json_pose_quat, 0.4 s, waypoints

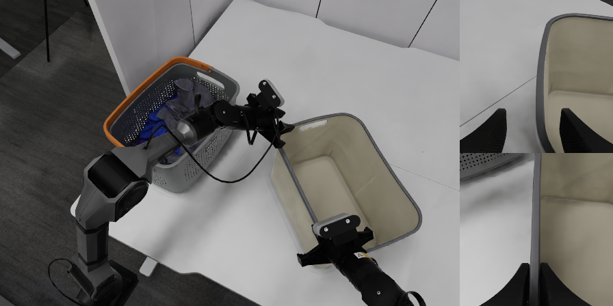R 309 -100 211, 54 54 -65, 72 -69 2, 6. L 530 76 246, 64 -55 -53, -65 -76 1, 41. Camera 5 -28 942, 46 23 -86, 45 -89 0
{"right": {"position": [0.309, -0.100, 0.211], "rotation": [0.156, -0.833, -0.361, -0.389], "gripper": 0.006}, "left": {"position": [0.530, 0.076, 0.246], "rotation": [0.171, 0.821, -0.301, 0.454], "gripper": 0.041}}

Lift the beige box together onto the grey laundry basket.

{"right": {"position": [0.309, -0.100, 0.210], "rotation": [0.155, -0.833, -0.361, -0.389], "gripper": 0.000}, "left": {"position": [0.531, 0.073, 0.246], "rotation": [0.172, 0.819, -0.300, 0.457], "gripper": 0.040}}
